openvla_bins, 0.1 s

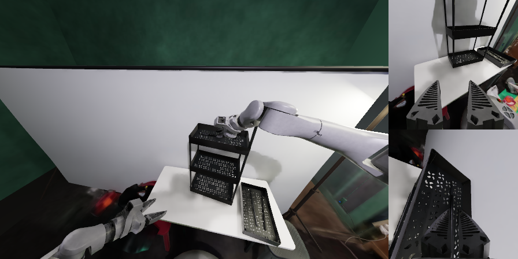R 149 25 683, -23 25 94, 17 -94 29, 20. L -199 434 613, 50 21 84, 78 31 -54, 89. Base. Camera 884, 1 -87 -49

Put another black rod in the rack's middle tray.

125 123 119 128 123 132 44 128 128 128 128 128 128 192 128 128 128
